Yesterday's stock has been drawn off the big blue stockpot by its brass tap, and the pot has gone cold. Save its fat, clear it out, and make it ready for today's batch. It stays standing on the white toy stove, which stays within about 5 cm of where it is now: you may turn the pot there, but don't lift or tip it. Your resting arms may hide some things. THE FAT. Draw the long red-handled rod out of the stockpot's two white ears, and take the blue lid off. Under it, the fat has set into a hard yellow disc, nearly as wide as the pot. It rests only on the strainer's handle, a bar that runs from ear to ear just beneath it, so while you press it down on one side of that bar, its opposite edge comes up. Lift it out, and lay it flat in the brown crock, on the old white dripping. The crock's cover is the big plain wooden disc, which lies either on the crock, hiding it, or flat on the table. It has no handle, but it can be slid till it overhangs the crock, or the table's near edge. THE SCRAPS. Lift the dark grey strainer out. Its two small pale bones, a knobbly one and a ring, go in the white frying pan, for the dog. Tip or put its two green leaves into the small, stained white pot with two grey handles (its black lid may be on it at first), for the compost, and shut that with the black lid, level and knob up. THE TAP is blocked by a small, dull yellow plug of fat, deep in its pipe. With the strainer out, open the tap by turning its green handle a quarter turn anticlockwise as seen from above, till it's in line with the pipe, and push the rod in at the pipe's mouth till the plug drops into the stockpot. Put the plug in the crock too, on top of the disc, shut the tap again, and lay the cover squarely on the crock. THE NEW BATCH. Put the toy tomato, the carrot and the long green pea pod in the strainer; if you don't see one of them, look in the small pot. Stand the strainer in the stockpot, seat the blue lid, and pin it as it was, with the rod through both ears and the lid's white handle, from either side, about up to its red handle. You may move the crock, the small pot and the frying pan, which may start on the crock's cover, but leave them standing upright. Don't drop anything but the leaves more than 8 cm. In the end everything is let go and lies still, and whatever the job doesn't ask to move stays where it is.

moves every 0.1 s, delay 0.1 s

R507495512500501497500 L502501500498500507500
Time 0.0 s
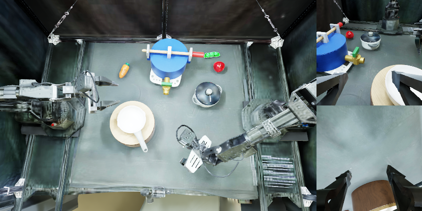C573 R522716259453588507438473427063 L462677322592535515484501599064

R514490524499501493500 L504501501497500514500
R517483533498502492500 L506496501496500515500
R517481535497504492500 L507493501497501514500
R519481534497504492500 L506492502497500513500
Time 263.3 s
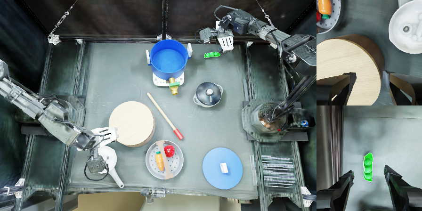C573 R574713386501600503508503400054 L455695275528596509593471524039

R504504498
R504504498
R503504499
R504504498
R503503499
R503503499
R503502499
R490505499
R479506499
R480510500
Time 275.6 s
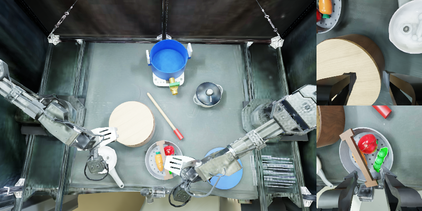C573 R515702257471595510592531475039 L455695275528596509593471524039

R490498506493486485500
R490499505492484487500
R490498505490484488500
R491498504488484490500
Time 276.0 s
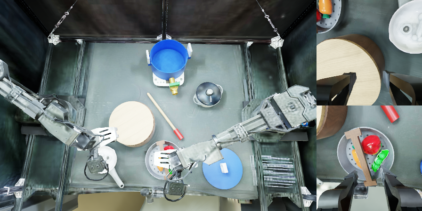C573 R511701259487599498599513492039 L455695275528596509593471524038

R492498505487483491500
R492500503487483492500
R492502503487483492500
R496506500491489494500
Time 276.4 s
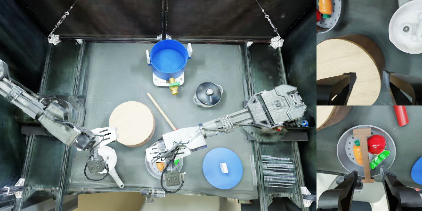C573 R507701262499598482599503512039 L455695275528596509593471524038

R499506498494495497500
R501506496497497498500
R502506495497497499500
R502507495498497499500
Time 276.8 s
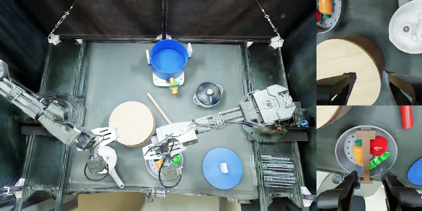C573 R506704262504597476598500518039 L455695275528596509593471524038

R502507495498498499500
R503506495
R503503497
R504501497
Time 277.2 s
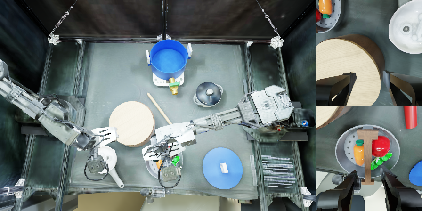C573 R505706261504597475598500519039 L455695275528596509593471524038

R504500497
R504500497
R504501497
R504501498
R504500497
R504501499
R502501500
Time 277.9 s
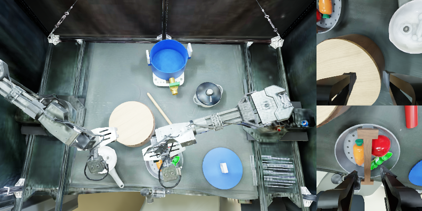C573 R506706261505597475598500519039 L455695275528596509593471524038

R502500500
hold
hold
hold
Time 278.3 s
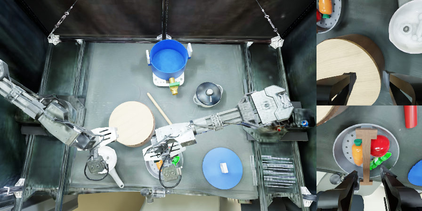C573 R506706261506597474598500520039 L455695275528596509593471524038

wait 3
R499498500
R499498500
R499498500
R500498499
R500498499
R499498500
R499498500
R499498500
R499509497
R498519495
R499526493
R502529491
R503525492
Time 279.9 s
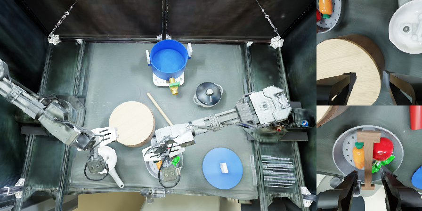C573 R505711260504596474598501519039 L455695275528596509593471524038

R504520492
R504513495
R503509496
R503507497500499499460
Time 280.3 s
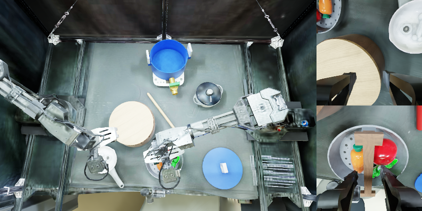C573 R506716259504596474598501519039 L455695275528596509593471524038

R503507497500499499460
R503505497500499499475
R502505497501499499485
R502505498501499499485
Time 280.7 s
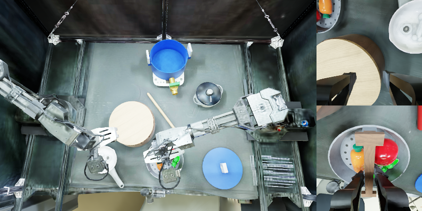C573 R506716259504596474598501519016 L455695275528596509593471524038

R503505497501499499485
R503493497
R502479497
R501458497501505499490
R498440496500512501490
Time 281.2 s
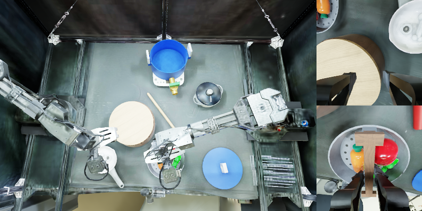C573 R507713259507597475598498519016 L455695275528596509593471524038

R497429496500516503490
R498426496500517503490
R498427500500518503490
R499429503500519502490
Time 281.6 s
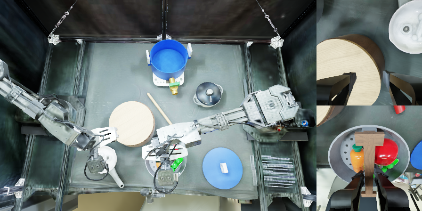C573 R506693259502597475600497499016 L455695275528596509593471524038

R500440519500521503490
R500449533501522503490
R499466544501520503490
R498480548500518502490
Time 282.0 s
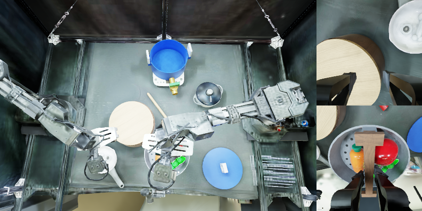C573 R507675264496597476597498475016 L455695275528596509593471524038

R500489547500516502490
R501494530500511501490
R500496529500511501490
R501497533500512501490
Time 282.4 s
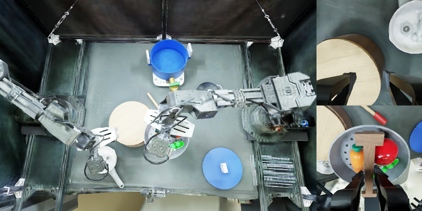C573 R507672278491597478592499460016 L455695275528596509593471524038

R501496541500513501490
R500496532500510501490
R501496532500511501490
R502497534500512501490
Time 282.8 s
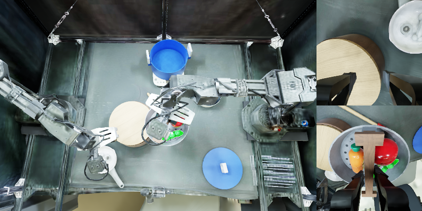C573 R508672289489597479586499449016 L455695275528596509593471524038

R501496540501514501490
R500497532501511501490
R501498531500510501490
R501497534500511501490
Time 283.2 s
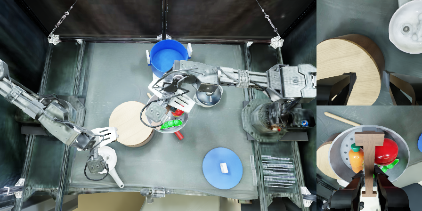C573 R508672299486597481579499439016 L455695275528596509593471524038

R501497541500514501490
R501497532500511501490
R501497532500511501490
R501497534500511501490
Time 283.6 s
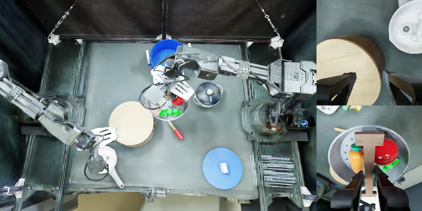C573 R509672311484597482571499430016 L455695275528596509593471524038

R501497541500513502490
R500497533501511502490
R500497532501511501490
R499497534500512501490
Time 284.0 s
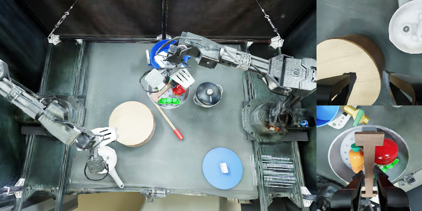C573 R510672322482597485562499422016 L455695275528596509593471524038

R499497542500514501490
R499501534500511501490
R499500533500511501490
R498500536500511501490
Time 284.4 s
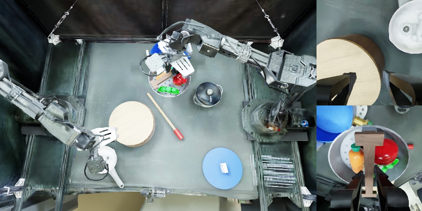C573 R511671333479597487552500414016 L455695275528596509593471524038

R498500542500513501490
R499500534500511501490
R500500534500511500490
R499500536500512500490
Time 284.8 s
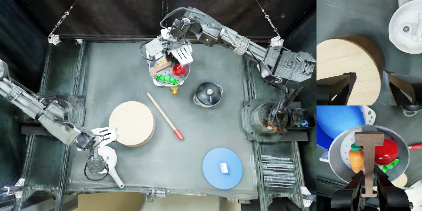C573 R511671344478597490541500409016 L455695275528596509593471524038

R499500542500513501490
R500500534501511501490
R500501535501511500490
R499501537500512500490
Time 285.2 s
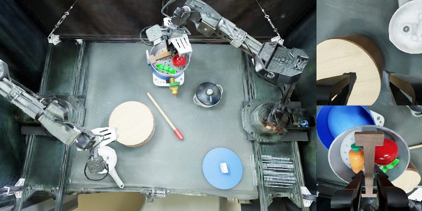C573 R511671355476597492530500404016 L455695275528596509593471524038

R500501542500513501490
R502514540500512501490
R502526533501510501490
R499523520501507500490
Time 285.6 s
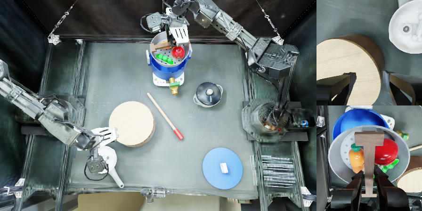C573 R511674366475597495518500402016 L455695275528596509593471524038

R498529509500504500490
R499536504
R500542503
R500541503
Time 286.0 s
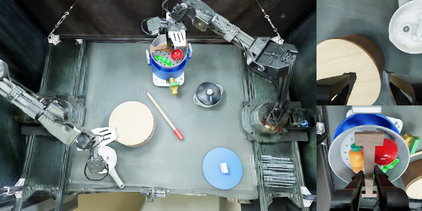C573 R511685369476597496513499401016 L455695275528596509593471524038

R500533503
R500528503
R500523503
R500521503
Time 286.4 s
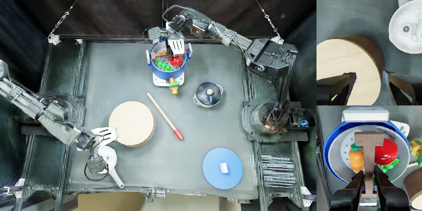C573 R511697369475597496513500401016 L455695275528596509593471524038

R500519501
R500518502
R500516501
R499511502
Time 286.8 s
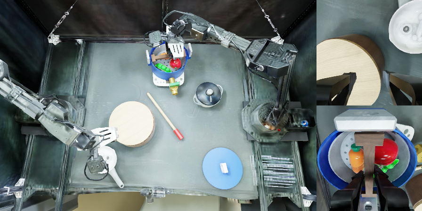C573 R511702369475597497513500401016 L455695275528596509593471524038

R500510502
R499510502
R500511501
R500512501
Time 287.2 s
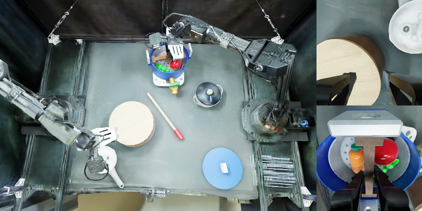C573 R511705369475597497513500401016 L455695275528596509593471524038

R500511501
R499507502
R500506501
R500506501
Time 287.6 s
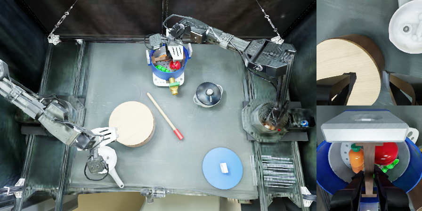C573 R511707369474597497513500401016 L455695275528596509593471524038

R501506501
R500506501
R501506501
R501506501
R500505501
R500505501
R501506501
R501506501
R500505501
R501506501
R501506501
R501506501
R500505501
R501506501
R501506501
R501505501
R501505501
R501506501
R501505501
R501505501
R501505501
R501505501
R501502501
R501499501
R501499501499500499517
R501500501500500499517
R500498501500500500513
R499496502
R499496502
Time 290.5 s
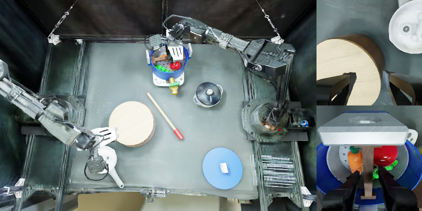C573 R511707369475597496513499401031 L455695275528596509593471524038

R499496502
R499496502
R499496502
R499496502
R499484502
R499472502
R499462501
R500456501
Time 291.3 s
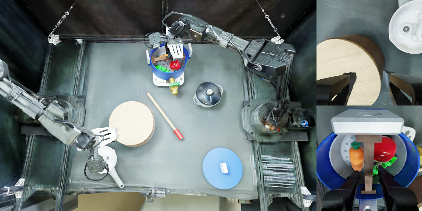C573 R511703369476597495514499401031 L455695275528596509593471524038

R501452499501501501513
R503452496501500500513
R509468483502495500507
R514485470502490499500
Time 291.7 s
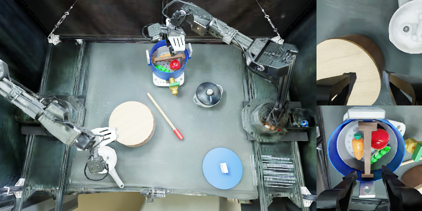C573 R512690369476597495515499401043 L455695275528596509593471524038

R517496461502487499500
R510500469501490499500
R510503469501490499500
R514506466501489498500
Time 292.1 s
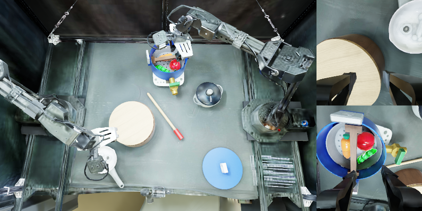C573 R517687360477597494526500403043 L455695275528596509593471524038

R517506459501487498500
R511504468501490499500
R512505469501490498500
R515507466501489498500
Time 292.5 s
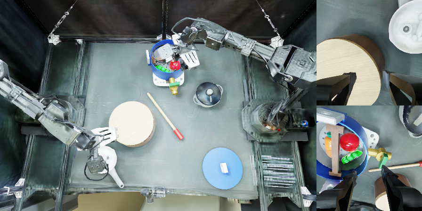C573 R522689349480598493538501407043 L455695275528596509593471524038

R517508459502487497500
R512506468501490498500
R513507469501489498500
R516509467501488498500
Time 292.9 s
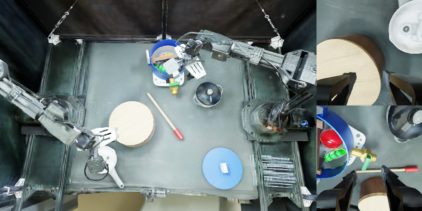C573 R527690339482598492549501413043 L455695275528596509593471524038

R518510460501486498500
R513509469501490498500
R514509469501490497500 L508497503500499501507
R516510466502488497500 L517494507500497502507
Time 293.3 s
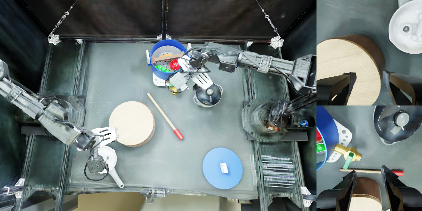C573 R532692329484598491559502420043 L455695275527596509593471523040

R519511460502486497500 L523491509500496502505
R514509470501489498500 L518493507500496501500
R515510470501489497500 L522492508499496502500
R517511467501488497500 L530490510499495503500
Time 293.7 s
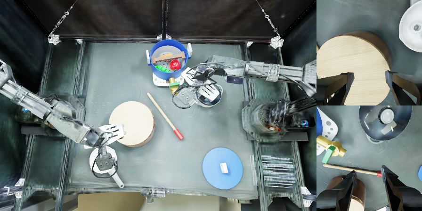C573 R537693319487599491569503428043 L461693277525596511593473527045

R519512460502486497500 L537489515498493503500
R514510470501489497500 L527491511498495502500
R515510471501489497500 L528492511498495502500
R518512468502489497500 L532492511498495503500
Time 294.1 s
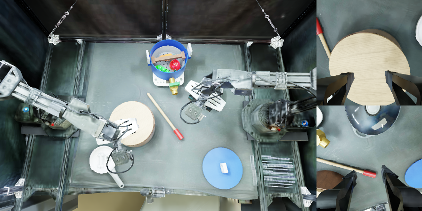C573 R541695309489599491578503438043 L471691281520597511592477533045

R521512461502486497500 L538492515498493503500
R516511470502489497500 L527494511499495502500
R516511472502490497500 L527496511499496502500
R518512469502489497500 L532497511498496502500
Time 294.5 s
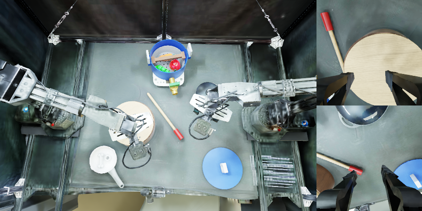C573 R546696299491599492586503449043 L482691285515598512590482539045

R521513462502486497500 L537498515497494503500
R516511472502490497500 L527497512498495501500
R517511473502490497500 L526502511498495501500
R519512469503489497500 L530507510497495502500
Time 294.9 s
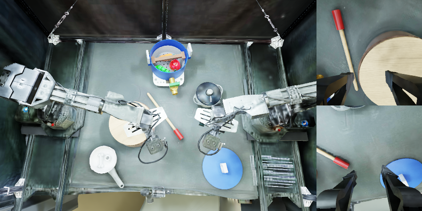C573 R551698289493599492592503461043 L492692289510599511589486544045

R522513462503486497500 L535510513496494503500
R517511472503490497500 L525505512497495501500
R517512474503490498500 L522509511497496501500
R518513471503489498500 L525514509497496501500
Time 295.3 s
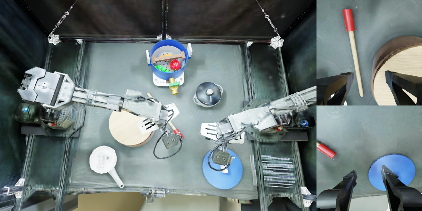C573 R556700279495600494596504474043 L502697293505599509586491550045

R522514463503486497500 L529519509497495502500
R517511473503489497500 L520511509497496501500
R517513474503490497500 L518510509497496500500
R518513472504489498500 L520513507497497500500
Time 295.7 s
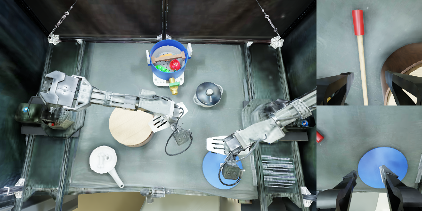C573 R561701269496600495599504487043 L509706296501600506584496554045

R522515464504486498500 L522518509497496500500
R517513474504489498500 L516509507498497499500
R514512477503491498500 L509505505
R511512478503492498500 L506502502
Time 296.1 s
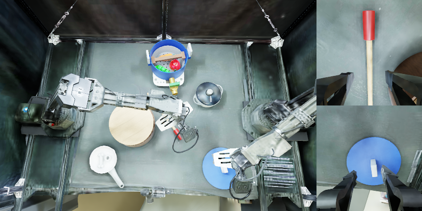C573 R566704259497600497600503500043 L514714298498600504582499557045

R513512476503491499500 L505502500
R512511479503492499500 L502501501
R510510483503493499500 L501501501
R506509490502496499500
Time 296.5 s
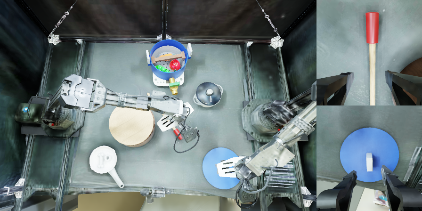C573 R569706253498600499600502509043 L516716298499600504582498557045

R504510494 L500497501
R502512497 L500495501
R503515498 L500494501
R504516499 L500494501
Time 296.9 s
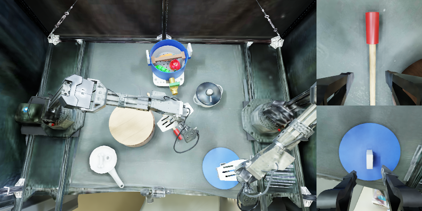C573 R569708251497600498599503511043 L516717298499600504582498557045

R506516500503499498500 L500493501
R506516501503498498500 L500493501
R506513501503498498500 L500494501
R506511502503499499500 L500493501
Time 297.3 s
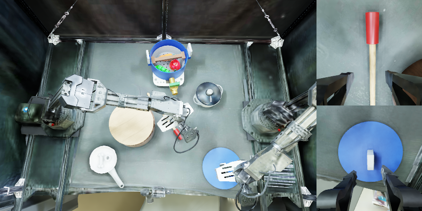C573 R569710250497600498599503511043 L516717298499600504582498557045

R507509502503499499500 L500493501
R506509501 L500493501
R506508502502499498500 L500493501
R506508502502499498500 L500493501
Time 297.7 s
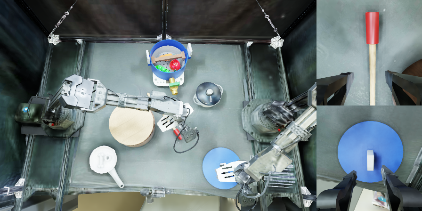C573 R569711250497600498599503511043 L516718298499600504582498557045

R506508503502499498500 L500493501
R506508503502499498500 L500493501
R505508503503499498500 L500493501
R505507502503499499500 L500493502
R505507502 L501493501
R505507502 L501493501
R505507502 L501492501
R505507502 L501492501
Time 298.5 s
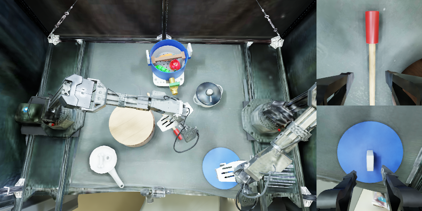C573 R569711250497600498599503512043 L515718298499600504582499558045

R505507502 L501493501
R505507502 L501492500
R505507502 L501493500
R505506501 L501495500
R504504500 L500498500
R502502500
